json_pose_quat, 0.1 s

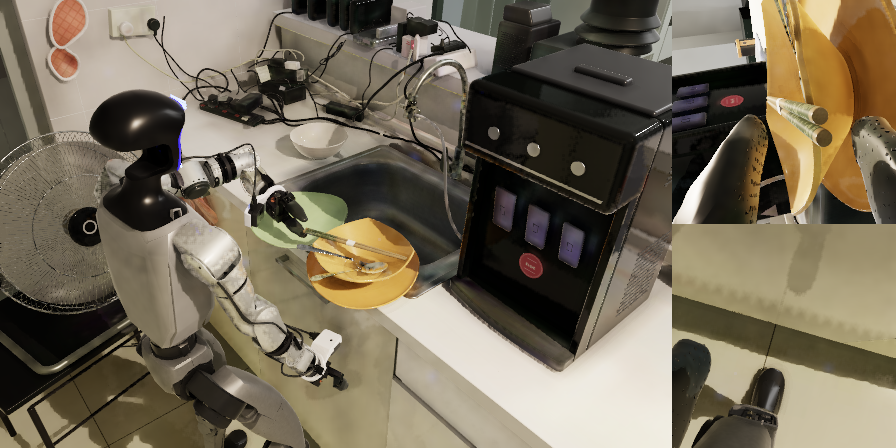R 249 -186 -275, 56 -2 -83, 7 -99 7, 77. L 298 -64 79, -15 -96 -23, 8 22 -97, 37. Camera -443 -793 784, 63 54 -56, 65 -76 0
{"right": {"position": [0.249, -0.186, -0.275], "rotation": [0.025, 0.956, 0.044, 0.289], "gripper": 0.077}, "left": {"position": [0.298, -0.064, 0.079], "rotation": [0.031, -0.079, -0.781, 0.618], "gripper": 0.037}}

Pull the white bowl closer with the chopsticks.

{"left": {"position": [0.296, -0.066, 0.078], "rotation": [0.034, -0.079, -0.782, 0.617], "gripper": 0.036}}
